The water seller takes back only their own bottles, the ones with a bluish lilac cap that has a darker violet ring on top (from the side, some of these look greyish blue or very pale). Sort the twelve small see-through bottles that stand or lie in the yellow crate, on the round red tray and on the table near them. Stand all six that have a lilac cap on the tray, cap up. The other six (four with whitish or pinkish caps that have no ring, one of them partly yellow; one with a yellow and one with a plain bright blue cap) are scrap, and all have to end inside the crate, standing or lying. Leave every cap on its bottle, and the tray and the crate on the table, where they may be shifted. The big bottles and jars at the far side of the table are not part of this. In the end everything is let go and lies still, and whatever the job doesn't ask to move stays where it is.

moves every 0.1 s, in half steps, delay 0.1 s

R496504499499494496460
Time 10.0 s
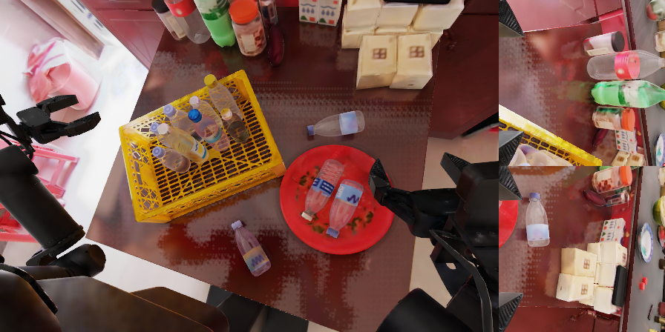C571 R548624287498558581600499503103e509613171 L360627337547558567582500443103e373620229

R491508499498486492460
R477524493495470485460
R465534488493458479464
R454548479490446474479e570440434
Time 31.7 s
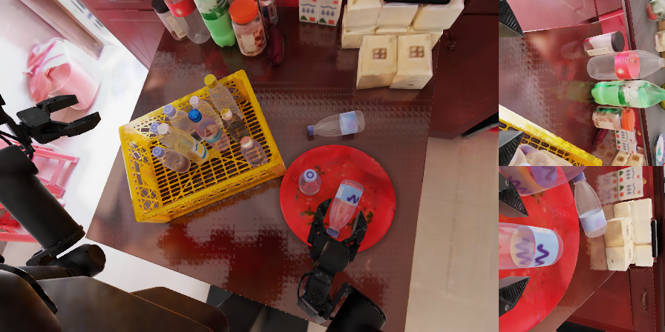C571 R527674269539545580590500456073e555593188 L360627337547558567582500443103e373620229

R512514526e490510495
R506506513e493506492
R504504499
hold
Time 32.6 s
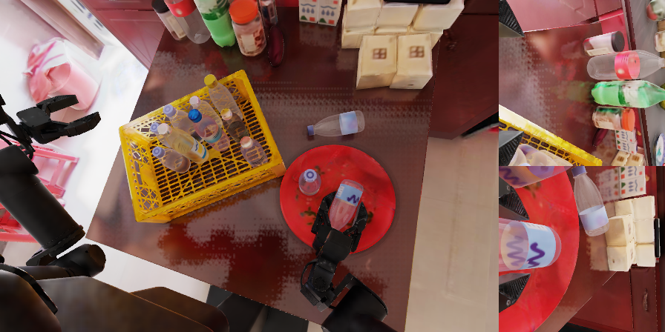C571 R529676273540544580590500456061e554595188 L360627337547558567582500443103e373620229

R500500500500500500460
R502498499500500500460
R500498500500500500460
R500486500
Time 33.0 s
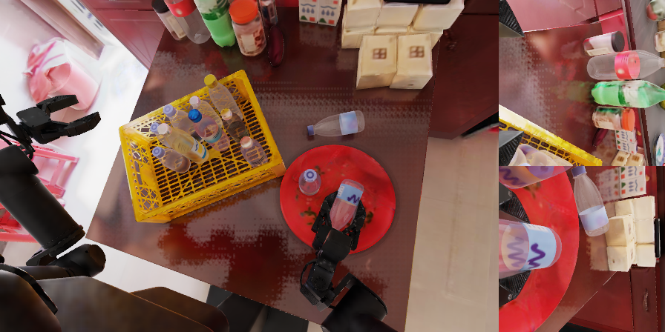C571 R529676273540544580590500455056e554595188 L360627337547558567582500443103e373620229

R500472500501502502490
R503454503499494496490
R502442506495486491490
R506454513487474479490
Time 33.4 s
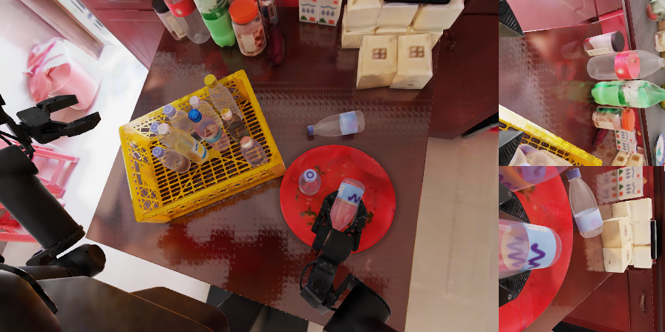C571 R529670273539545580591498458056e558590188 L360627337547558567582500443103e373620229

R505472517480464471490
R509486522479456465490e537434499
R508492527476452463490e532436501
R510498526475452462490
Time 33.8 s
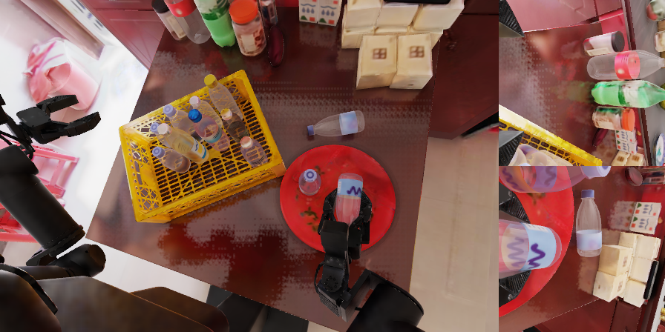C571 R529667275526551582595473487056e566578189 L360627337547558567582500443103e373620229

R510496531475452462490
R510496532475452462490
R511492534476452463490
R513490529476452463490
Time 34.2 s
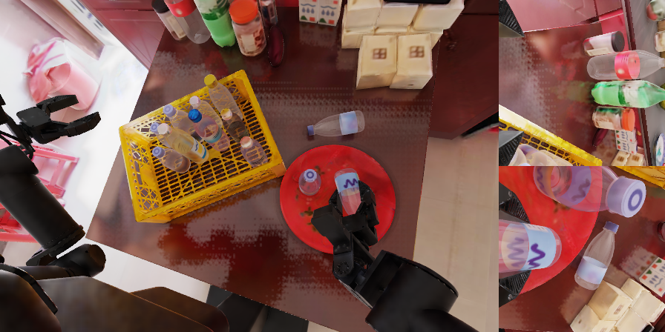C571 R530669279512563577582450528056e570568190 L360627337547558567582500443103e373620229

R513486527474452464490
R513486523472454465490
R513482523475456466490
R514482517475462468490
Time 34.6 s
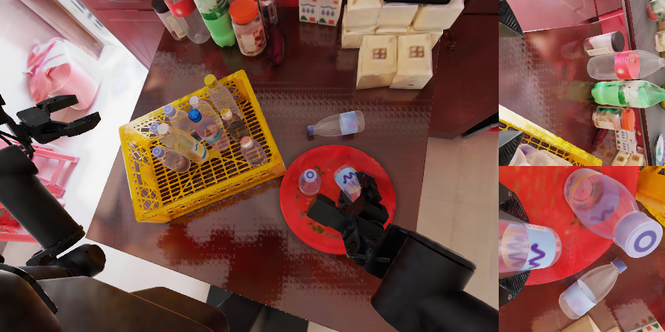C571 R532669282504577564551443565056e571564193 L360627337547558567582500443103e373620229

R512484511476464470490
R509484508476466472490
R511486501475470472490
R508488498475470472490
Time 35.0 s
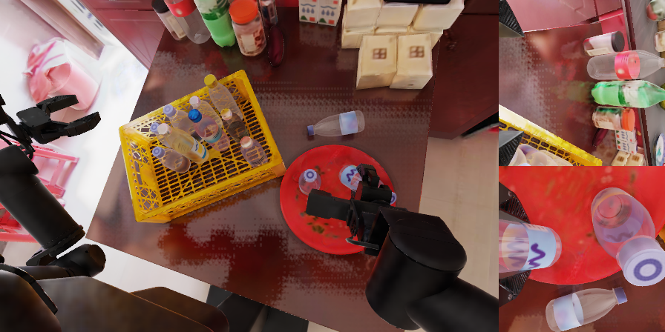C571 R536667283508587549518450585056e572564197 L360627337547558567582500443103e373620229

R510490497476470470490
R512494490472468465490e494522529
R513498488471466461490
R510506484471468461490
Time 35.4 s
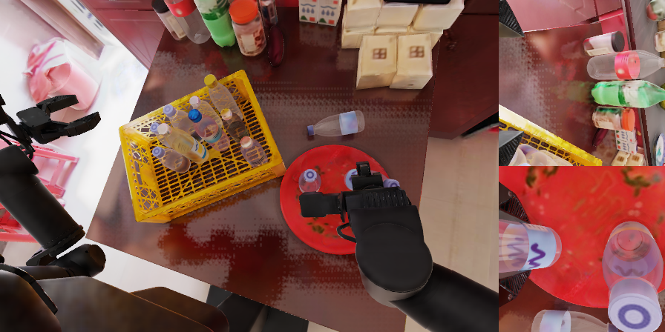C571 R538665281520592534487468594056e571567203 L360627337547558567582500443103e373620229

R512508484470468459490
R507506489477472465490
R506506492482478470490
R505506494490486480490
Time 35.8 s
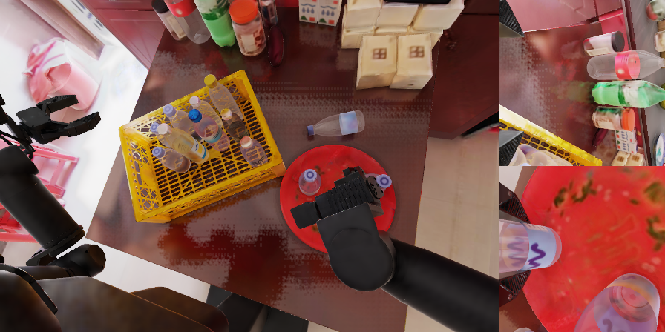C571 R540666278539589523462493592056e569571211 L360627337547558567582500443103e373620229

R501506496492490488490
R503502497496496493490
hold
hold
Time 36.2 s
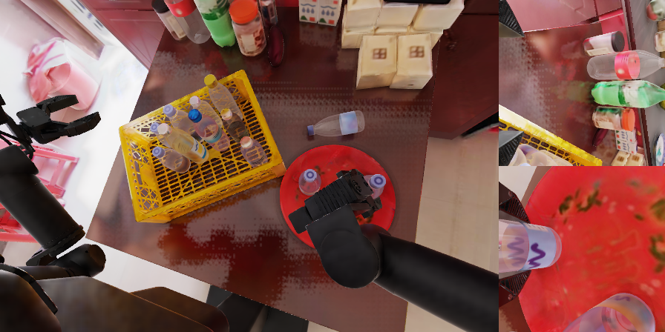C571 R540667277545587521456501590056e568573214 L360627337547558567582500443103e373620229

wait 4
R501512502
R500526500
R499528498
R499522496
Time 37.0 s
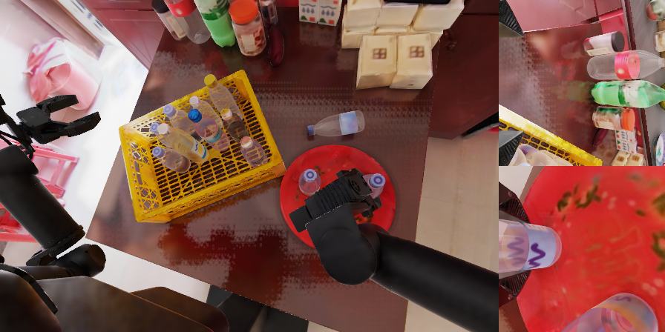C571 R541669277545586522456500590056e567574215 L360627337547558567582500443103e373620229

R499512496
R499506496
hold
hold
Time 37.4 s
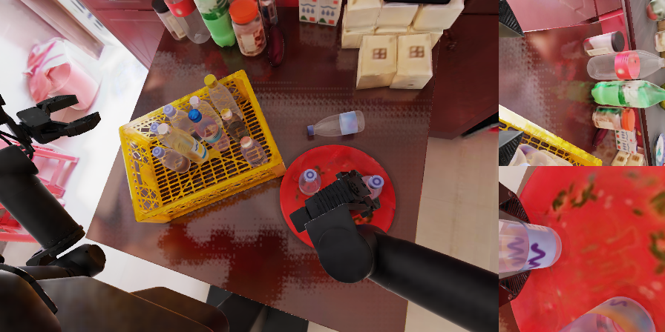C571 R541671277545586522456501590056e566575216 L360627337547558567582500443103e373620229

hold
R497500499500500500518
R497500499500500500518
R494488495500500500516
R489478493500500500507
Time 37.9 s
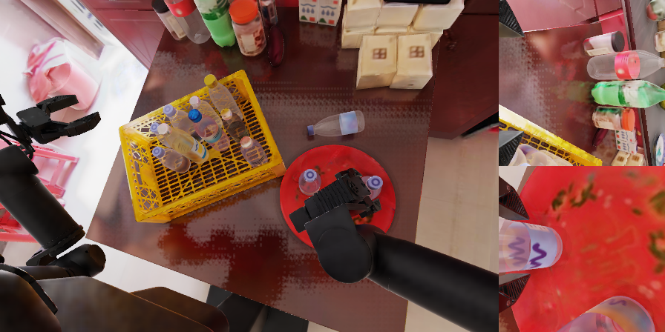C571 R540671277545586521456501590069e566575216 L360627337547558567582500443103e373620229

R485460492
R482446491
R465442496500502508500
R448444502498506515500
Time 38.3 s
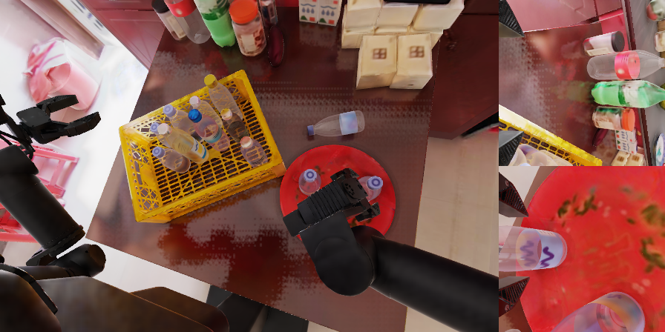C571 R537663275545587521457501590073e567574216 L360627337547558567582500443103e373620229

R440458529498510520500
R434476556497514524500
R444496595497516524500
R453510619496518522500
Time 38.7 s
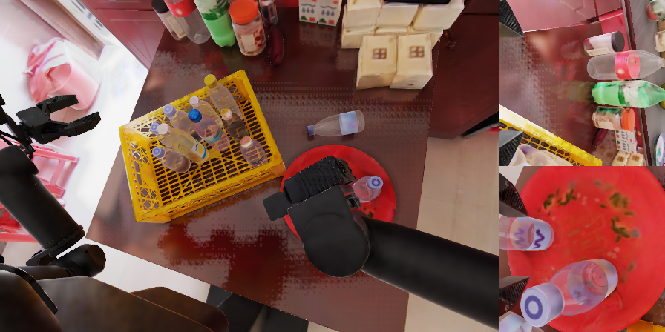C571 R525658280532594513465499594073e565574222 L360627337547558567582500443103e373620229

R461518631496520520500
R462524633496522520500
R459528624497522518500
R452530615497522518500
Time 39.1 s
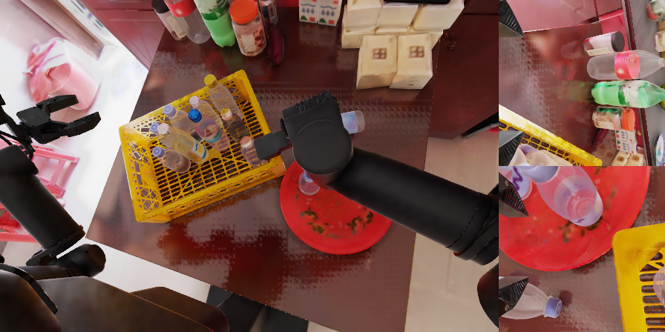C571 R516663305519598504479500598073e555579238 L360627337547558567582500443103e373620229

R455526590497518516500
R464520574498514513500
R478514549499510509500
R487506531499506504500
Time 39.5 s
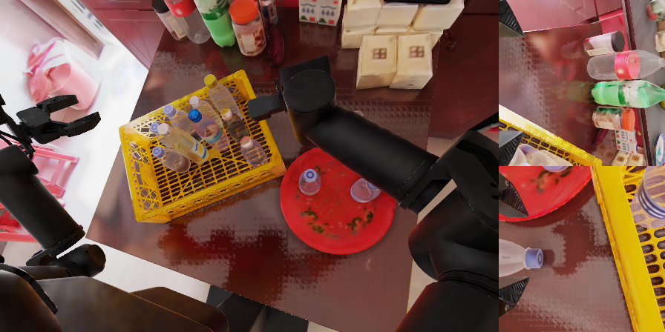C571 R508669321509600500490500600073e543583249 L360627337547558567582500443103e373620229

R494502514
R498498507
R499498503
hold
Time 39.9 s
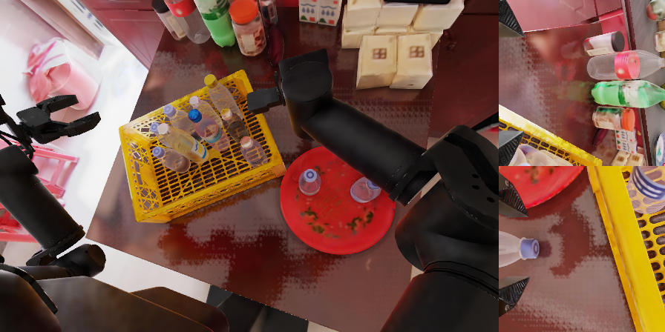C571 R506670324508600500492501600073e540583252 L360627337547558567582500443103e373620229

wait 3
R503514501501502502474
R505532503500502500474
R506548498498502501479
R503556497498500501492
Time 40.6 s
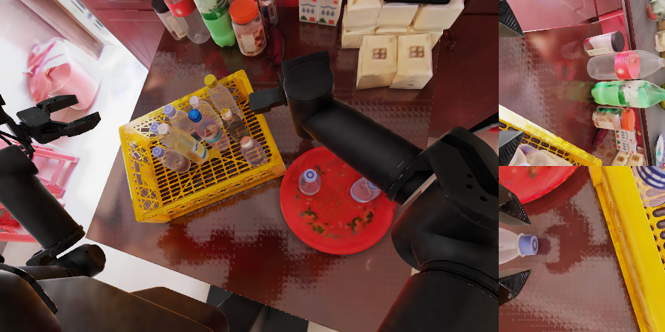C571 R507673325507600501493500600052e539584252 L360627337547558567582500443103e373620229

R505546494
R502534493
R501518496
R501508496
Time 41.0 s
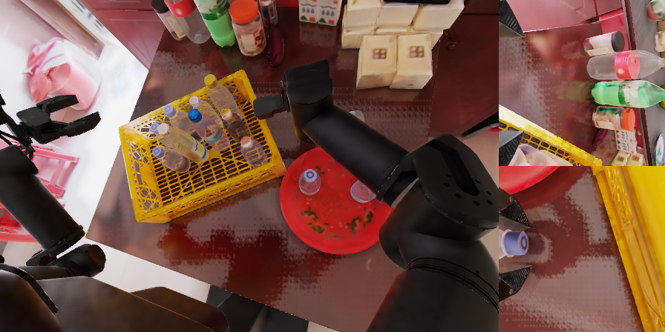C571 R508680325507600500493500600047e536587252 L360627337547558567582500443103e373620229

R499504496
R499504496
hold
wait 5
R500500500500500500460
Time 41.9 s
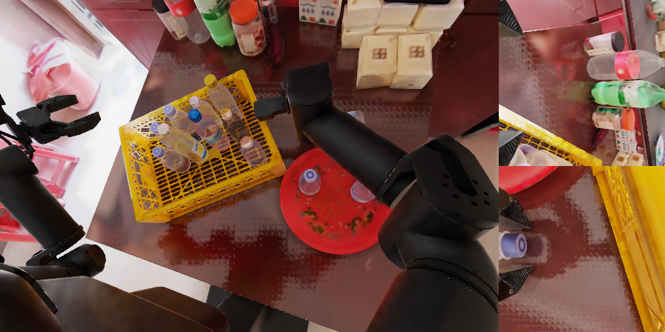C571 R508681325507600500493501600047e536587252 L360627337547558567582500443103e373620229

R500500500500500500460
R500500500500500500463
R500500500500500500469
R500500500500500500469
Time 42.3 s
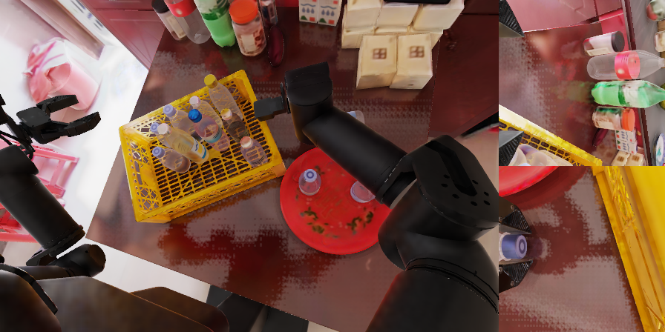C571 R508681325507600500493501600032e536587252 L360627337547558567582500443103e373620229

R500500500500500500469
R500486500
R501472502
R500438500504506505490
R499412496505514511490
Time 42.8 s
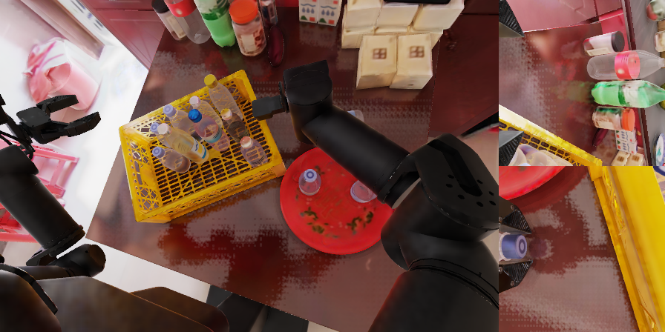C571 R507678324506600499494501600032e538586250 L360627337547558567582500443103e373620229

R491392484511528528490
R485384473517540541490
R490390461519542548490
R490400455519540553490
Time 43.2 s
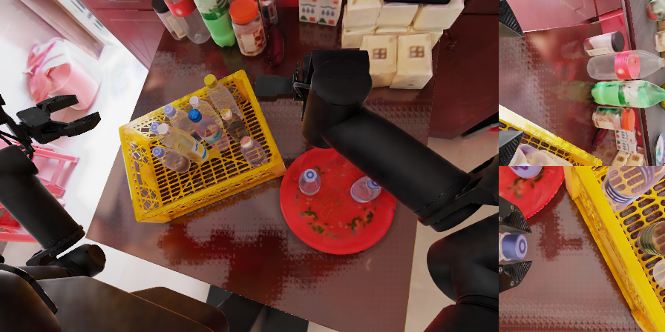C571 R504657320485598509516494598032e550584240 L360627337547558567582500443103e373620229

R502410451519536553490e545530369
R508416451518532551490e530530361
R511430446516526550490
R517436448516522545490
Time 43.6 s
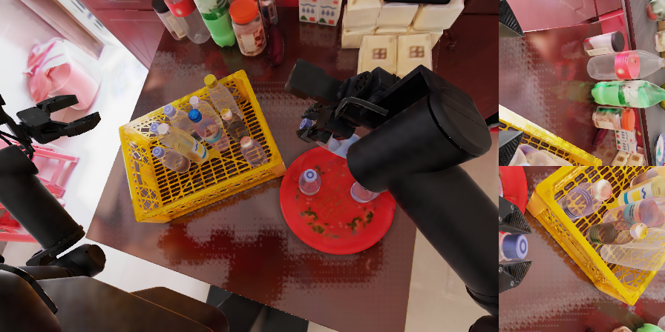C571 R502638311453584528542493591033e559588214 L360627337547558567582500443103e373620229

R524448444515520541490
R527454439516518539490
R531470432513516534490
R529482426510516532490
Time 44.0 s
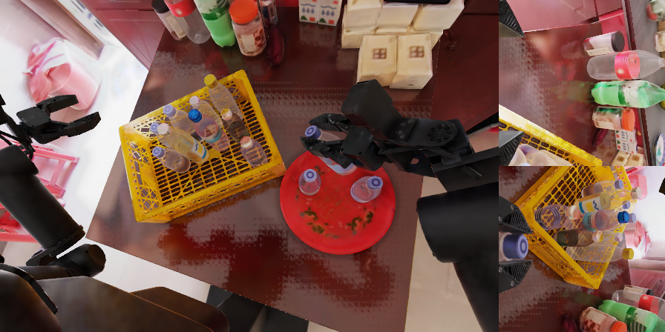C571 R505625300435561544554496584033e557590188 L360627337547558567582500443103e373620229

R528496422508516531490
R529506418507518529490
R532516421510518524490
R534526422510518524490
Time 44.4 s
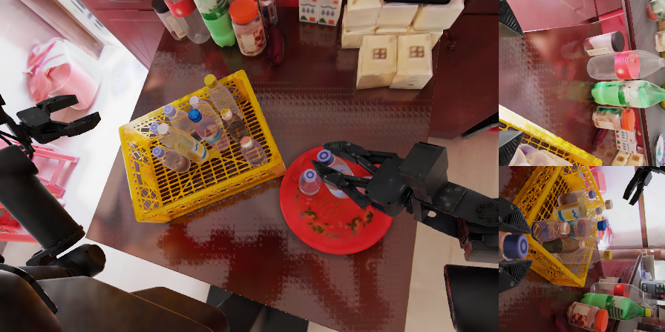C571 R509623286428542556562502578033e544593165 L360627337547558567582500443103e373620229

R541538422513522523490
R546546425518526524490
R551556428522528523490e389526468
R554558433525530519490
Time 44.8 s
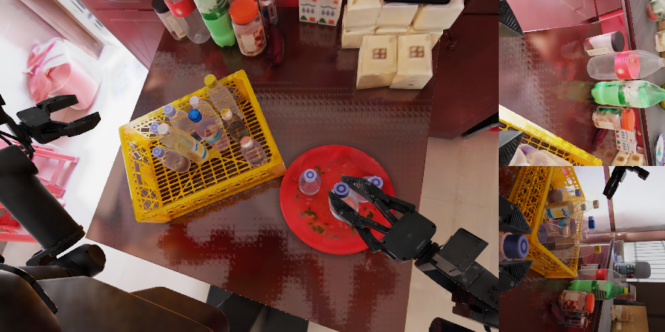C571 R517629271432522570572503569033e525596152 L360627337547558567582500443103e373620229

R549552449523528514490
R541544462518524511490
R527528479513516508490e497510509
R519520486508510504490e516500503
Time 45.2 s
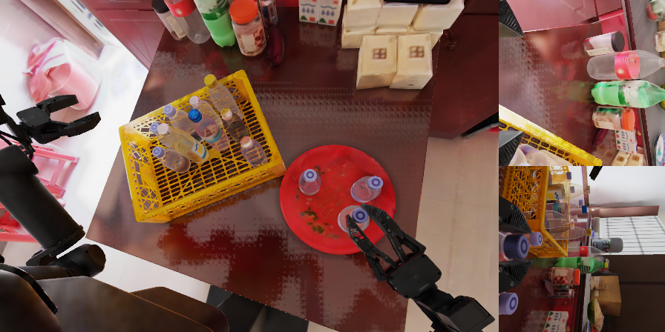C571 R526638261445503583583500555033e511601152 L360627337547558567582500443103e373620229

R506512492
R501506496
hold
hold
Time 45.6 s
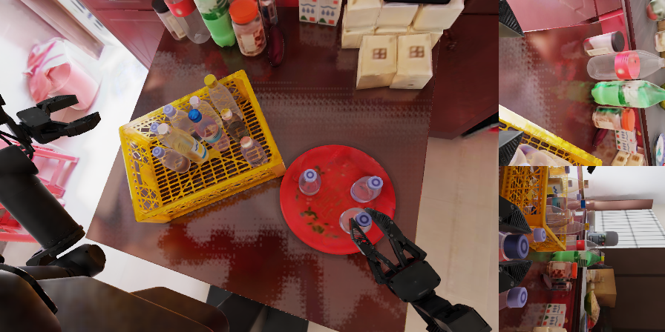C571 R527639260447501585585500553033e512601152 L360627337547558567582500443103e373620229

R500514500
R500530500
R501528502
R499520503e520504511
R499510503e520498504
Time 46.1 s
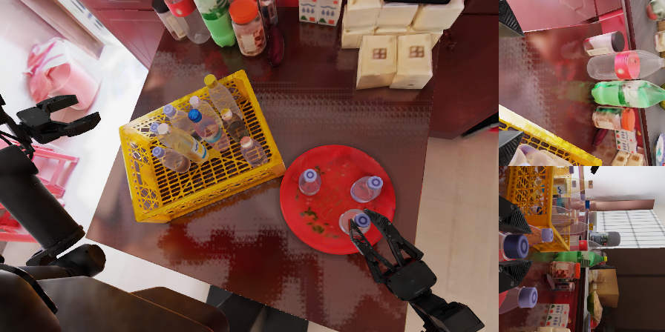C571 R527644259447501585585500553033e512603154 L360627337547558567582500443103e373620229

R498506501
hold
hold
hold
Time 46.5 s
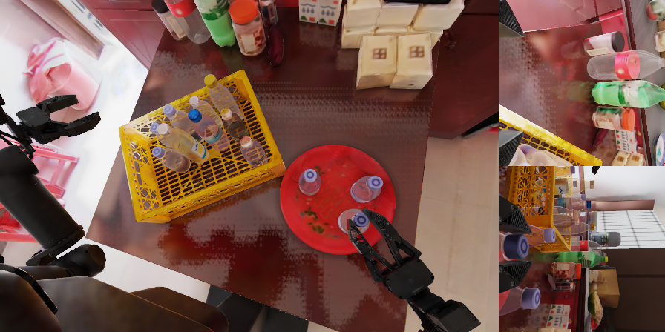C571 R527645259447501585585500553033e514603155 L360627337547558567582500443103e373620229

hold
R502500499502500499514 L500500500500500500460
R502498499502500499514 L500500500500500500460
R507496489501500502512 L504504501499506504460e465490482
R511494480500500500505e519484488 L511510501499512509465e449486476
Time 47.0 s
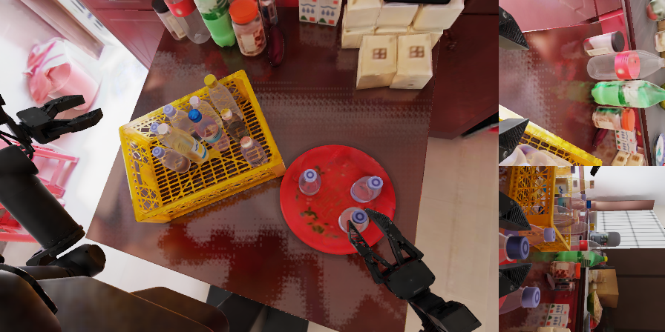C571 R528645259447500585585500553043e515602155 L360627337547558567582500442074e372619229

R525490459e523476480 L523528493496526520480
R530488442 L537540491498536528489
R543486457496498499500 L553554481506546527500e451478463
R550482478492498496500 L563564472512554524500e452476454
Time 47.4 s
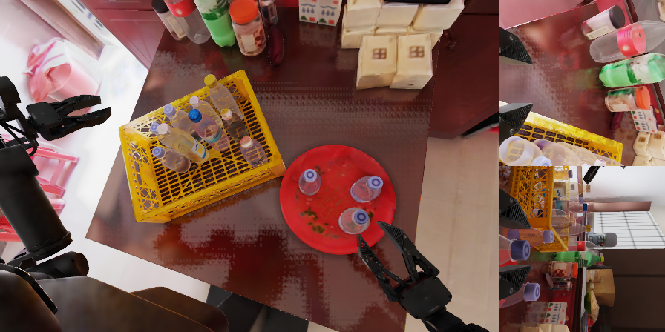C571 R533642251447500585585500553045e519598151 L367631337551563558567512427048e363617225

R567472515487496492500 L557570449515552508500
R581464540483494486500 L557558440518548492500
R592452559482494483500 L551542421513538469500
R594452565478494484500 L553524408508536451500e489488470
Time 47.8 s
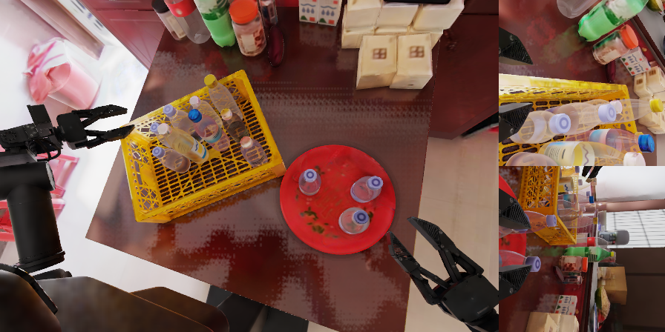C571 R547637255445512583583500555045e530592151 L381641328570556544536526410047e358614217

R587452565478494482500 L546510406495524445500e484486467
R583452564478496482500 L542500405481518447500
R567460553481498487500e558466532 L536492420482512455500
R554466544486498488500e546474532 L531490438484508463500
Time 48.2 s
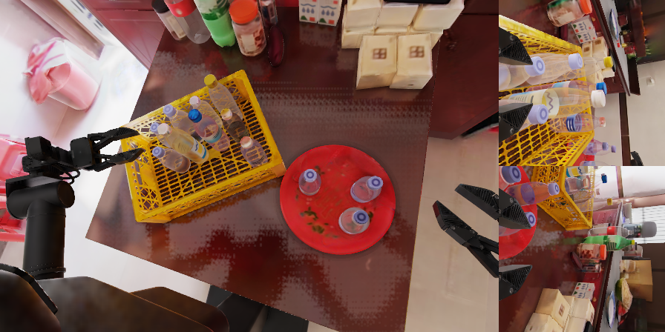C571 R565628268446531578582501557045e547582156 L390640310592525529527511404047e357612211

R534476529491498490500 L522494457488506476500e475480474
R523482520494498494500 L514498472491504486500e458472480
R511494507 L504506480492504496500
R505498503 L501506491
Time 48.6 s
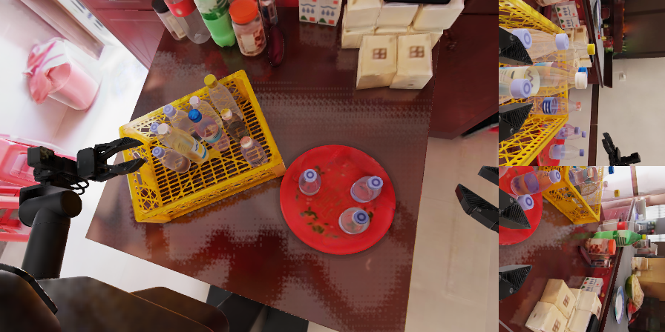C571 R571624273446539575581500558045e553578161 L394637303596511525525501403047e355610208

hold
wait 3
L513508502
L528514504
L542518508e497500503
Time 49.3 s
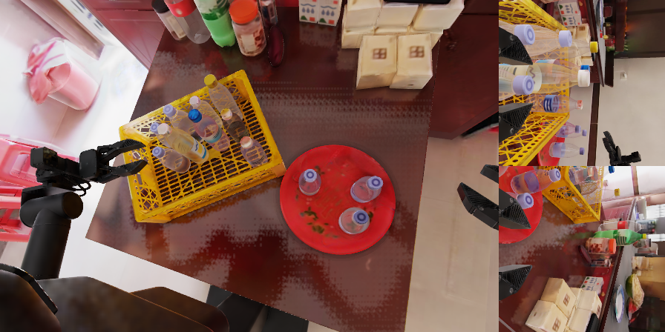C571 R572624274447539575582500558045e554578161 L396639302596512524525499403047e355609207

L549518510e496500508
L539516505
L528510504
L514502506
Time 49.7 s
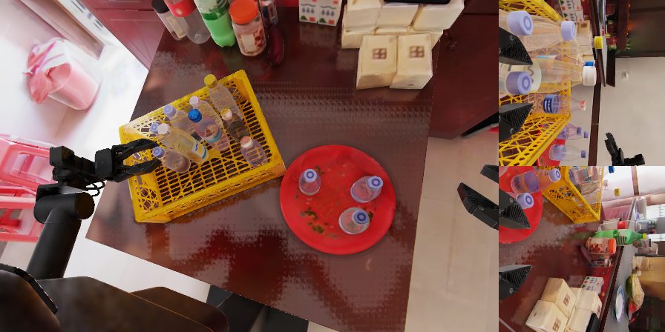C571 R572624274447539575582500558045e554578161 L404643303596512524524498403047e355609208

L507498502
L501498502
hold
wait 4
L501498502503500501460
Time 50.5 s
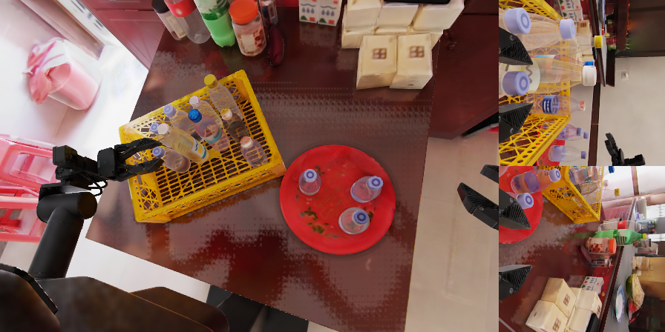C571 R572624274447539575582500558045e554578161 L405643304596511524524499403047e356610208

L501500502501500502460
L501500502500500500463
L500500500500500500472
L500500500500500500473
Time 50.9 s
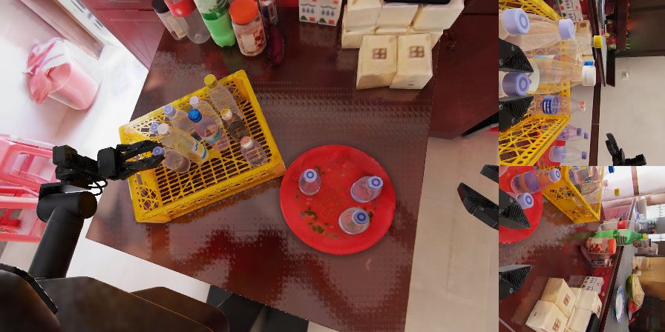C571 R572624274447539575582500558045e554578161 L405643304596512524524499403028e356610208

L500500500500500500473
L500500500500500500473
L500486500
L499472503
L500446485498502501490
L503428470495504504490
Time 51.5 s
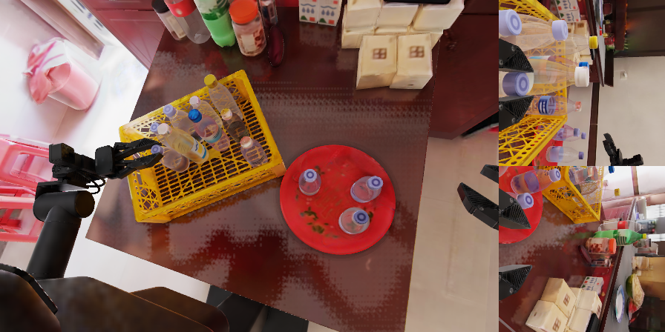C571 R572624274447539575582500558045e554578161 L406639304596511524524499403028e355609207

L524420449493508504490
L543420436492512502490
L571422440496516499490
L592422452497516499490e482476483
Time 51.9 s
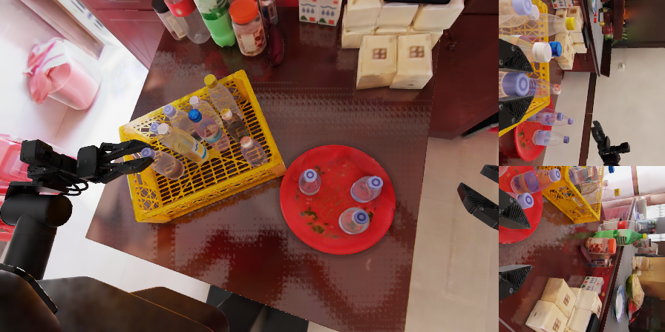C571 R572624274447539575582500558045e554578161 L412623295598513518519495402028e350602199

L606428458499514496490
L611436459501514496490
L618452455498514494490
L621462452498514494490
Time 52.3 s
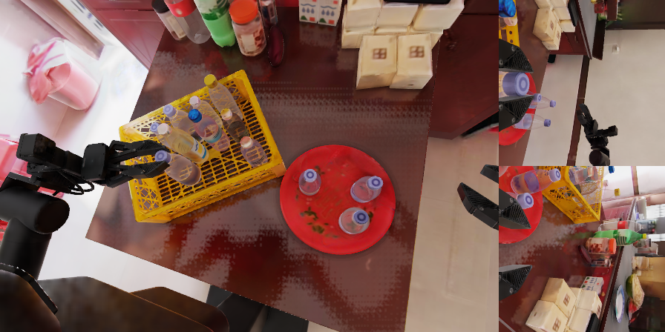C571 R572624274447539575582500558045e554578161 L433610288599511509510493401028e349601198

L626482446498512494490
L629496443498512494490
L624518447496510495490
L615530453497508497490
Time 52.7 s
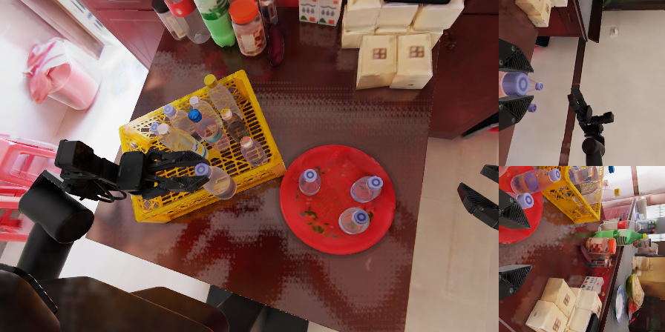C571 R572624274447539575582500558045e554578161 L458609278600509502503491400028e353605200

L614550456499506498490
L615558458502506499490
L617568457502504499490
L616566462504504499490
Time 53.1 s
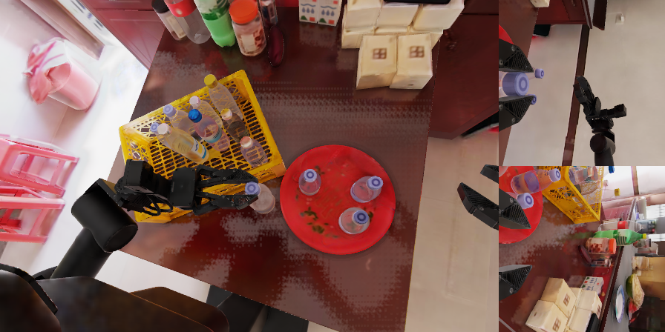C571 R572624274447539575582500558045e554578161 L478619271600510499500492400028e360610203

L611568461504502501490e548528527
L606564465506498500490e544524532
L586554467506498500490
L571544474505496503490
